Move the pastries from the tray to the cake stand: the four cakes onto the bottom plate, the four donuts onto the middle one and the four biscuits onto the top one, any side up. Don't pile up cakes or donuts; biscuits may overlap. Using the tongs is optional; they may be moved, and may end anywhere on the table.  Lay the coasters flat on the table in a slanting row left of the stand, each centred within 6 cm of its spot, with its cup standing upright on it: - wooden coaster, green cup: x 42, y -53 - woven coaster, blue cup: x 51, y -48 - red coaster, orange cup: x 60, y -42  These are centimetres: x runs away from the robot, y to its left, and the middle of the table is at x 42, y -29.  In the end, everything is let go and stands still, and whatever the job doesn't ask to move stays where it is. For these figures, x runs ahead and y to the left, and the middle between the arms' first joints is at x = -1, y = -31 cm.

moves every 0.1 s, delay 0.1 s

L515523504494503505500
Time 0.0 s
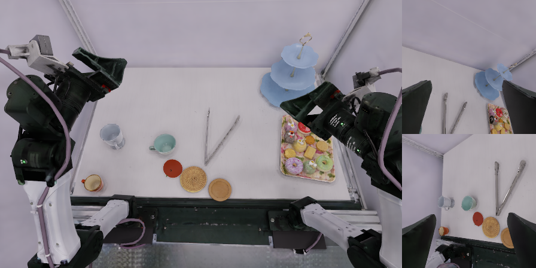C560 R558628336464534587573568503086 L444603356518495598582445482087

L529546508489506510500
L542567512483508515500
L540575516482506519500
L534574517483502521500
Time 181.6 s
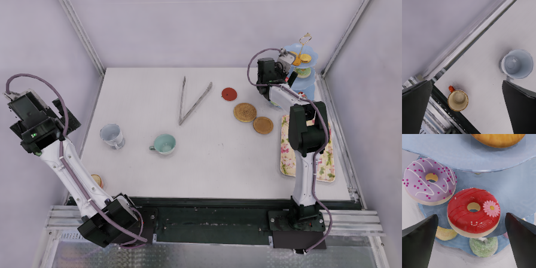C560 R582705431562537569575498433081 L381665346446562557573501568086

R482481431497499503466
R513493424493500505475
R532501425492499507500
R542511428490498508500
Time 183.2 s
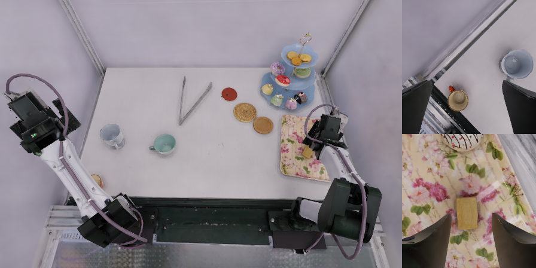C560 R611720360539573556583500444047 L381665346446562557573501568086

R496501502501496501500
R497502501501497500500
R498502499
R498502499
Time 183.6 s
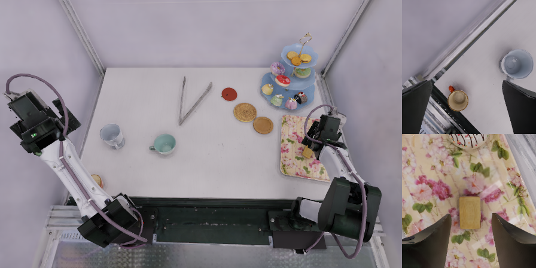C560 R611719361538572558583501445047 L381665346446562557573501568086

R498503498
R498503498
R498503498
R498503498
R497503498
R497503498
R498503498
R498503498
R498503498
R498503498
R498503498
R498503498
R497503498
R498503498
R498503498
R498503498
R498503498
R498503498
R497517498
R495531498499496501500
R494538497499496501500
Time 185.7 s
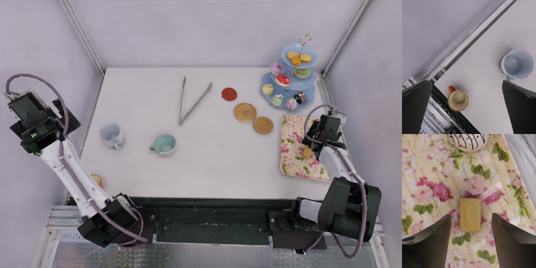C560 R611722361538572558584501445047 L381665346446562557573501568086

R495535498499496501500
R496521502503497500500
R498513505504497499500
R498512503504498499500
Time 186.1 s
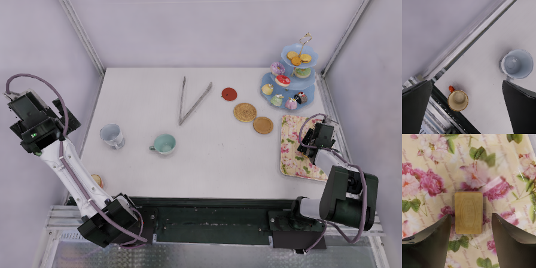C560 R610732359536574557584501446047 L381665346446562557573501568086

R497514501502498500500
R497511500
R497507500
R496507496
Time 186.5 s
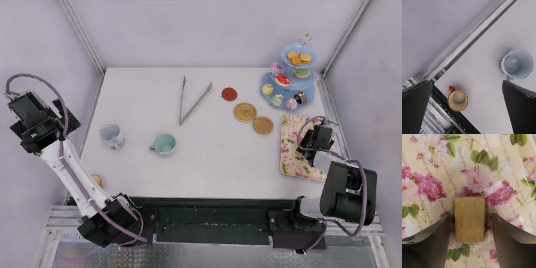C560 R610733361537572559584501446047 L381665346446562557573501568086

R495507495
R495507494499498501463
R495507494498498501463
R495507494498498501473
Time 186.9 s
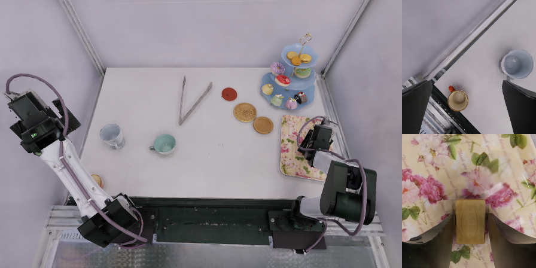C560 R610733361537571560584501446035 L381665346446562557573501568086

R495507494498498501476
R495507494498498501476
R495507494498498501476
R495507494498498501490
R495507494498498501490
R496488494498498501490
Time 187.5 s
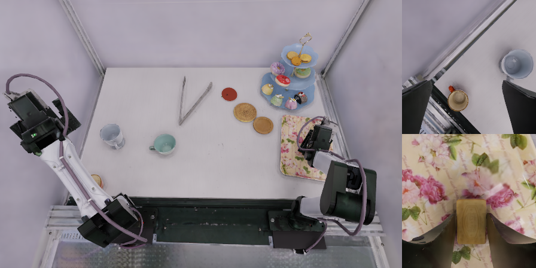C560 R610733361537571560584502446035 L381665346446562557573501568086

R496468494497499501490
R497450495497499501490
R500433503
R500432506500498500490
